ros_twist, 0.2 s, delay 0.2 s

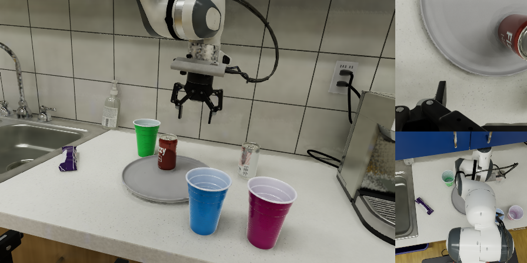R 630 -130 158, -1 3 -100, -2 100 3, 88. Camera -28 -254 333, 94 16 -30, 19 -98 9

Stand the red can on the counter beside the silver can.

twist: {linear: {x: -0.008, y: 0.038, z: -0.058}, angular: {x: -0.01, y: -0.01, z: 0.01}}
gripper: {position: 0.088}
